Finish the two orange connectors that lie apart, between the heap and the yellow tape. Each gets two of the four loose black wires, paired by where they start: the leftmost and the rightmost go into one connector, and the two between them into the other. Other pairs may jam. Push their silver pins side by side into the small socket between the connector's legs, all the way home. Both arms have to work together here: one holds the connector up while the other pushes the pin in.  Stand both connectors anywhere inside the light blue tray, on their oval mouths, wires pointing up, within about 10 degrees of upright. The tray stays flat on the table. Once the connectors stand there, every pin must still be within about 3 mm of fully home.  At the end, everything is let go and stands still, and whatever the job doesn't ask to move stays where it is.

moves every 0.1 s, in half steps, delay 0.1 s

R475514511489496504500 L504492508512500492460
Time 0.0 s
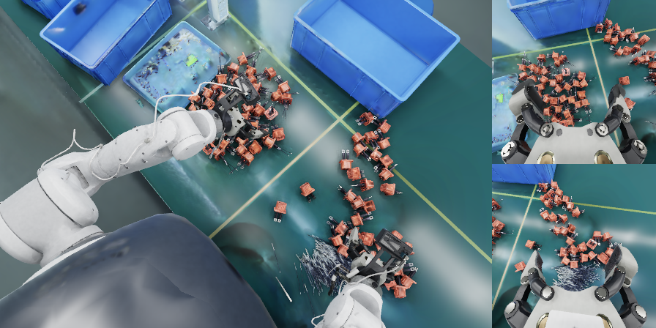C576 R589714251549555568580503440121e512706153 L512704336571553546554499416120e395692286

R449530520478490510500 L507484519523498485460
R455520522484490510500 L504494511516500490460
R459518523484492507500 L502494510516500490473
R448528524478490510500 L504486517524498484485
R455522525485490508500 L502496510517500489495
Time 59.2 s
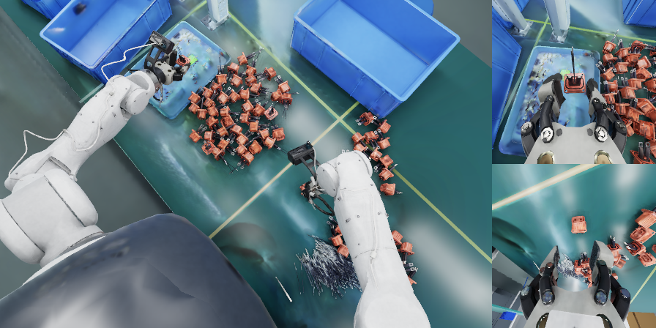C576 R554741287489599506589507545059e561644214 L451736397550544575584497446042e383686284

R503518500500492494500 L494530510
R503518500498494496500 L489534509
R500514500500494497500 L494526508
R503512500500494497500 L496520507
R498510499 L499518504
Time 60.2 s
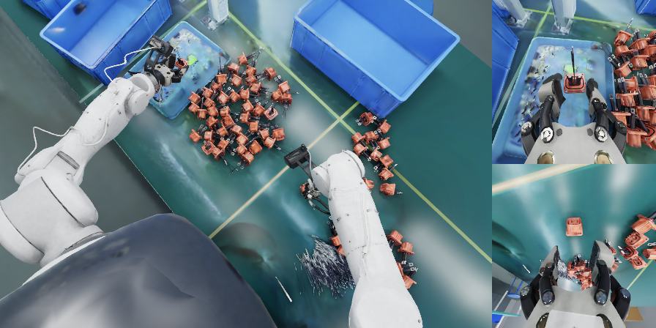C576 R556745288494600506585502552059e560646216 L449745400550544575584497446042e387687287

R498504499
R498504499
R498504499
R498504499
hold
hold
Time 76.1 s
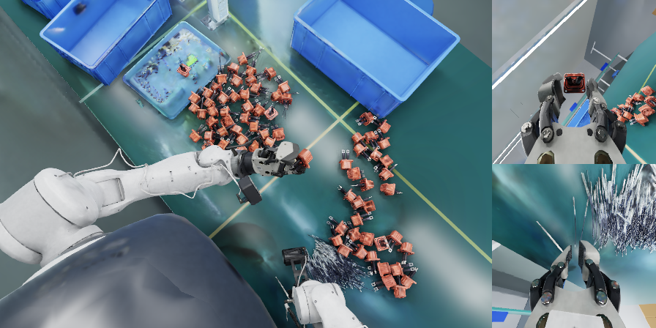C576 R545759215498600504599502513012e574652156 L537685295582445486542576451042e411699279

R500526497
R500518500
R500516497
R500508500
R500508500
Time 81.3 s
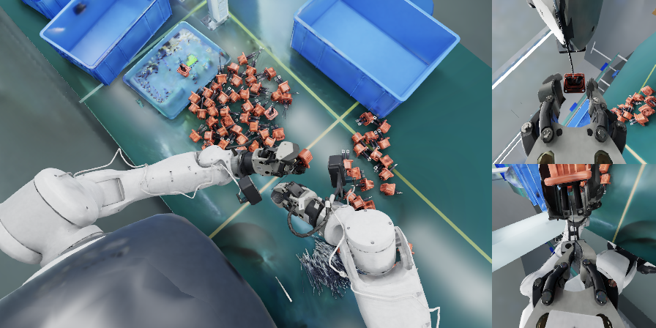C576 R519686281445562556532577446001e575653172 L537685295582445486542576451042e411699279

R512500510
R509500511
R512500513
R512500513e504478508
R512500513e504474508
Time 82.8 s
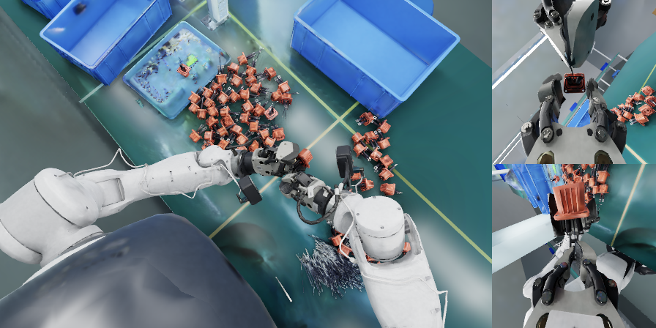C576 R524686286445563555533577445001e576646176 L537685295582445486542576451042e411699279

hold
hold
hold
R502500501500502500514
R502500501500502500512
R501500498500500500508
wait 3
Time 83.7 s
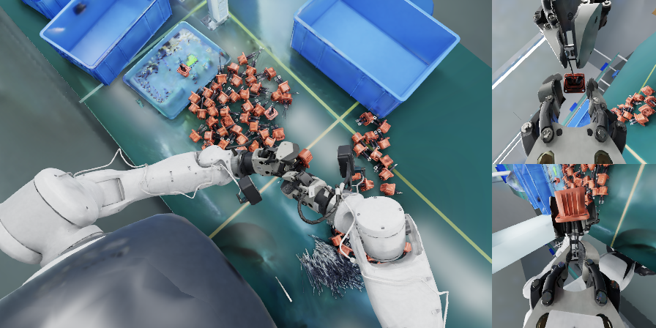C576 R525686287446563556533577445011e576646175 L537685295582445486542576451042e411699279

R502494494
R507488488
R522478471498498499500
R532470456500496497500
R530502452499490489500
R520536451496484483500
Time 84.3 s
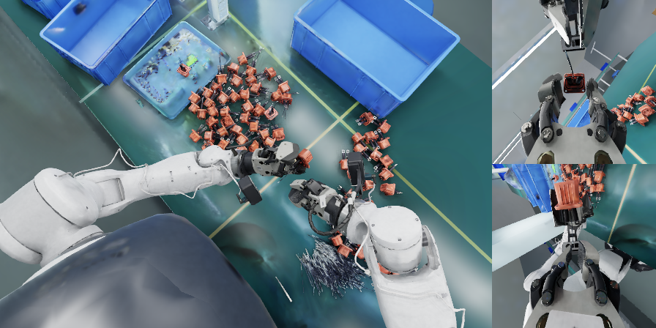C576 R529683280446564554536576446011e577643170 L537685295582445486542576451042e411699279

R510548454494484485500
R510548457496484483500
R510552454496482483500
R510556451494482485500
R510558451493482484500
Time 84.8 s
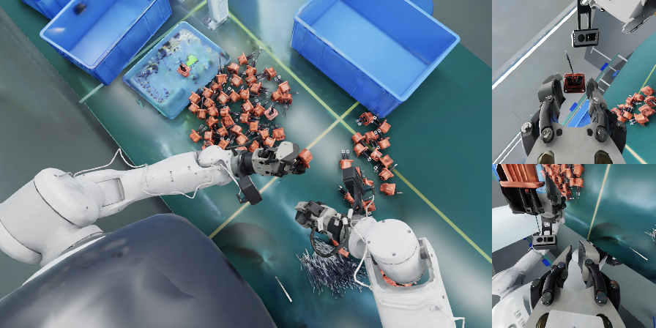C576 R533695268449574544555568451011e577641165 L537685295582445486542576451042e411699279

R508556450494482482500
R508556450494482482500
R510556451494482482500
R509556452494480482500
R508556450494480485500
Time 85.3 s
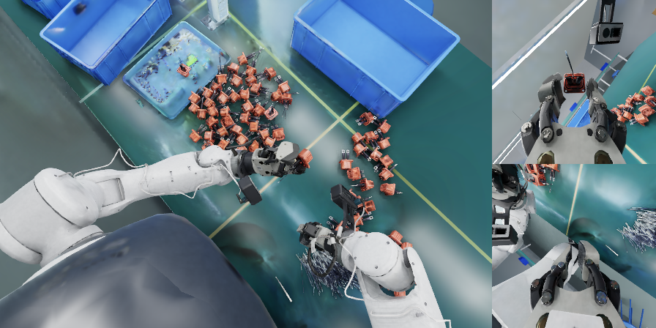C576 R537711255457585531575553460011e577641161 L537685295582445486542576451042e411699279

R508556450494482485500e497514485
R508556450494482482500e497516485
R503556450493482484500
R504556449493482484500
R507558448494480485500
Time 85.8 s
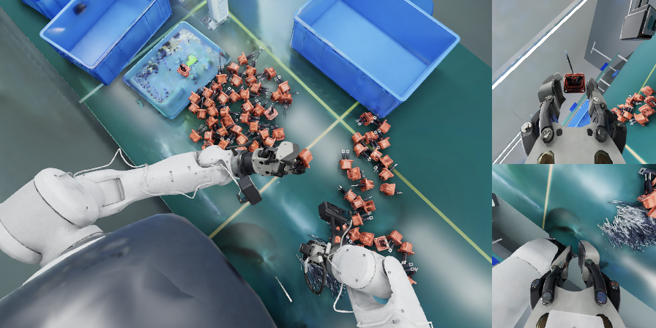C576 R541725243467592521588538471011e576643158 L537685295582445486542576451042e411699279

R507558448494480485500
R507558448493482484500
R504558449493482484500
R504556449494482485500
R505556447494482485500e495520488
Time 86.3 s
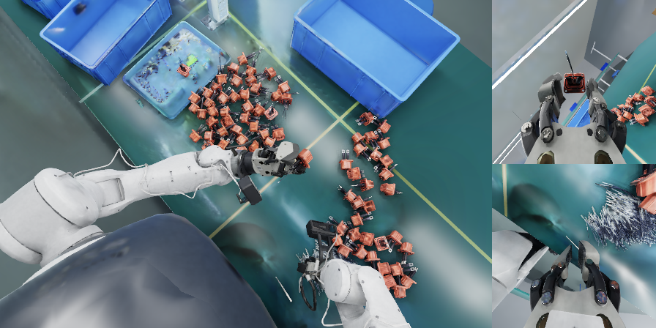C576 R544738232479597513596523484011e576644157 L537685295582445486542576451042e411699279

R507558448493482484500e495522491
R502554452493482486500
R497534466495488493500
R498528475497492495500
R502528476498490490500
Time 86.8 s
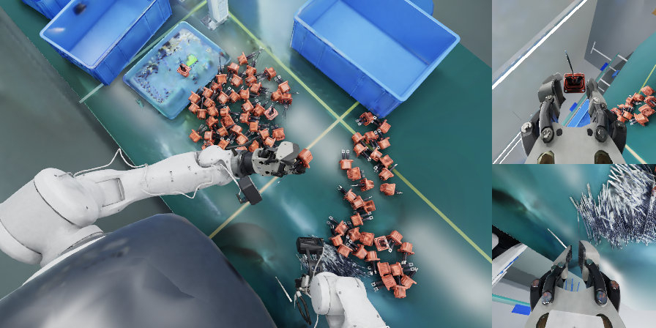C576 R547749222489599507599511497011e575647155 L537685295582445486542576451042e411699279

R499528473496492492500
R497522479498494496500
R499518486498494496500
R499516486497494497500
R497514487497496497500
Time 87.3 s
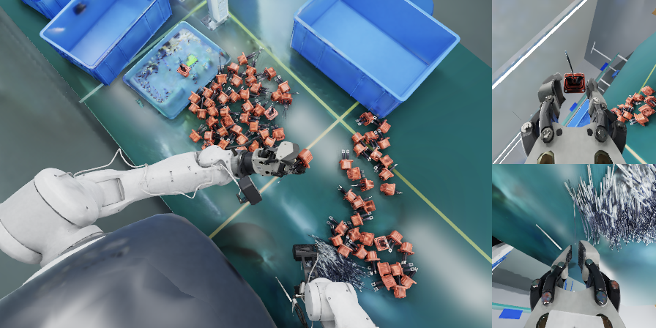C576 R548754217495600505600505503011e575648155 L537685295582445486542576451042e411699279

R499514489498496496500
R499514489
R497512487498496499500
R499508492
R498504496
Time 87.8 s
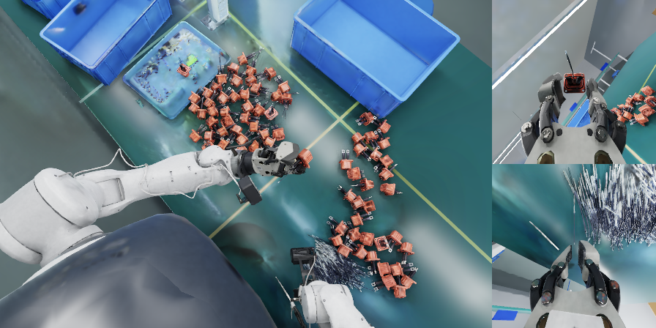C576 R549757215498600504600502506011e574649155 L537685295582445486542576451042e411699279

R497502497
R497502497
R497502497
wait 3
R499512502
R499524502500502500500
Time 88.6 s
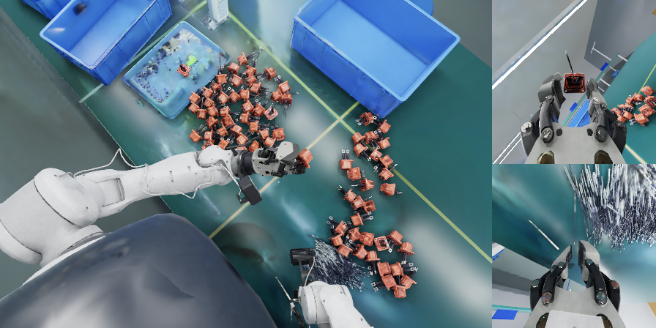C576 R549758214498600504600502506011e574649155 L537685295582445486542576451042e411699279

R500528500
R498524499
R500518500
R501514498
R501512498
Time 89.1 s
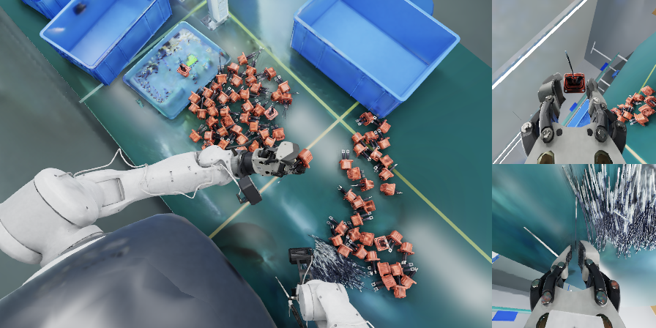C576 R548763215498600504600502506011e574652158 L537685295582445486542576451042e411699279

R501512498
R500506500
R500506500
R500506500501502498488
R500506500501502498488
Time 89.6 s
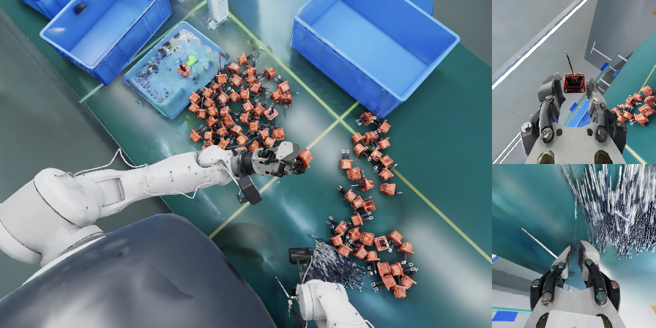C576 R549764215498600504600502505007e574652158 L537685295582445486542576451042e411699279

R496506499
R495504496
R495502496
R495502496
R495492496
R495480496
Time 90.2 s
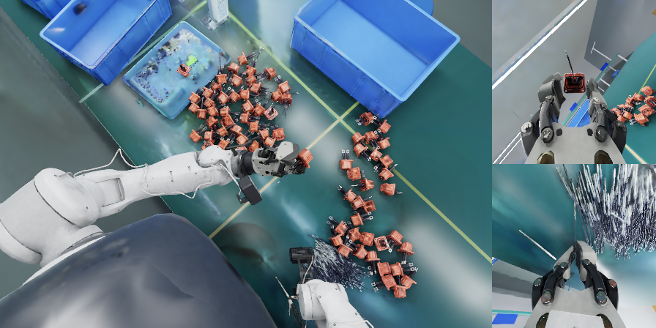C576 R549764215499600504600501505001e574651157 L537685295582445486542576451042e411699279

R499450502500502503500
R501428508
R496416533505510509500
R487414552509518521500e498488477
R490412565512522523500e497494482
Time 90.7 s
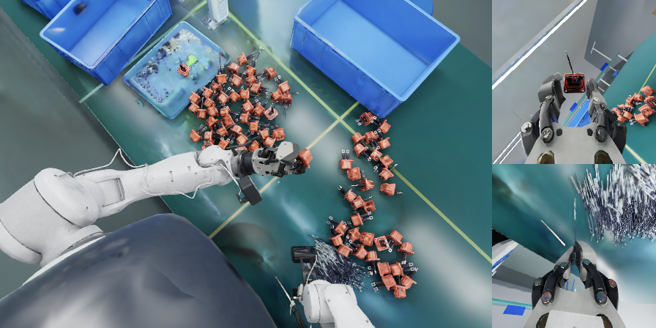C576 R546750217492600505600508500001e574647153 L537685295582445486542576451042e411699279

R486414564511524525500
R486416564509524523500
R489416566509524523500
R489414566509524523500
R489414566509524523500
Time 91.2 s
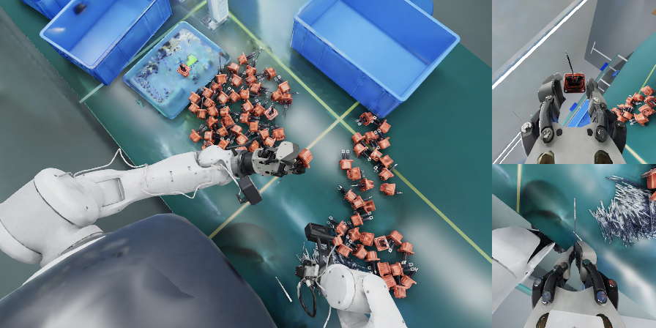C576 R540729233470594516592532480001e574645152 L537685295582445486542576451042e411699279

R487414565511524525500e500506506
R486416564511524525500e500510506
R484418562509524526500
R483416564511524525500
R486416564509526523500
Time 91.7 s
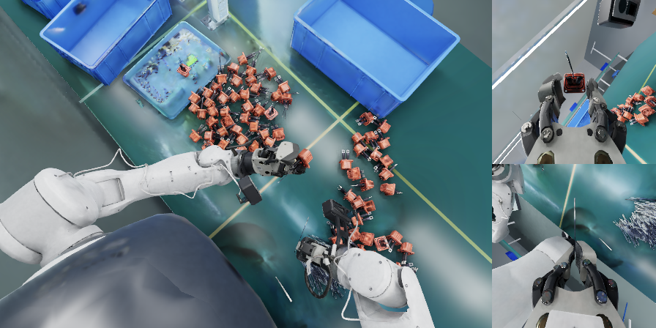C576 R534705250453582533573557463001e575646155 L537685295582445486542576451042e411699279

R484416562508524525500
R484416562511524525500
R483416564511524525500
R480424561509522523500e499522526
R477432562509520523500e500526531
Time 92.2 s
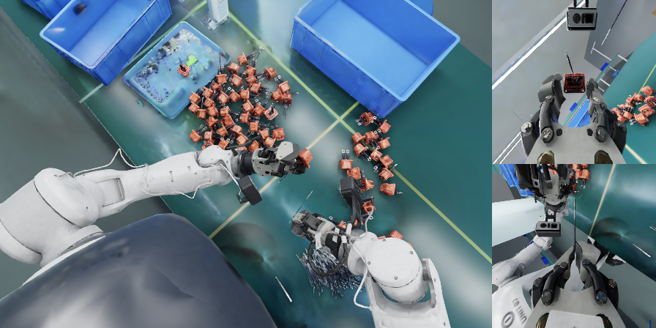C576 R529686265446569549552573454001e576647159 L537685295582445486542576451042e411699279

R477470546506512515500
R481504529
R482514519
R486512514
R490510512
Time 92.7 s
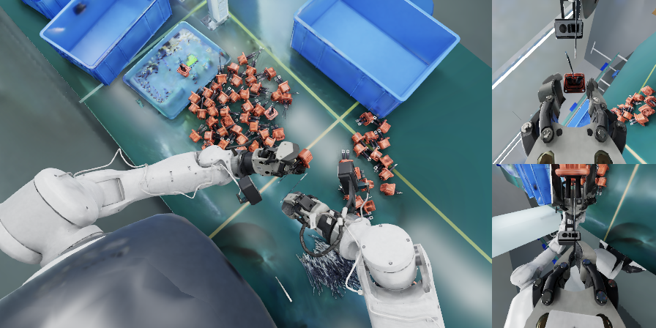C576 R524682274445563555542578454001e575651165 L537685295582445486542576451042e411699279

R494510510
R492510509e502490507
R492508509500502503500e502488507
R494506510
R496504507
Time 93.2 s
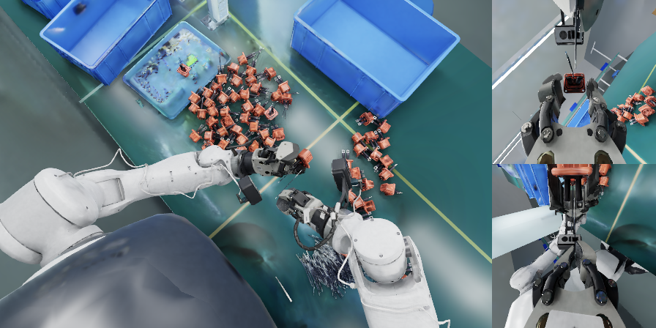C576 R522684277444562555541578453001e576651167 L537685295582445486542576451042e411699279

R497500503
hold
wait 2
R499504507500494500500
R497510513500490500500
R498508514498494499500
